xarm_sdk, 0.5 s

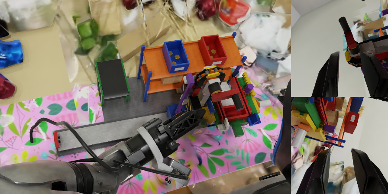R 217 -221 136, 76 62 -19, 2 28 96, 27. L 204 -6 196, 28 -95 13, 40 -1 -91, 27. Camera 20 194 715, 40 -21 -89, -28 -95 10
right.set_servo_cartesian([217.5, -220.6, 135.5, 101.4, 11.7, 131.4])
right.set_gripper_position(283)
left.set_servo_cartesian([204.5, -6.0, 195.7, -81.7, 22.5, -160.1])
left.set_gripper_position(280)

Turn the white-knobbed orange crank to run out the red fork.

right.set_servo_cartesian([211.6, -227.2, 114.1, 104.2, -0.3, 124.1])
right.set_gripper_position(285)
left.set_servo_cartesian([190.8, -11.6, 197.6, -81.7, 9.5, -156.7])
left.set_gripper_position(277)
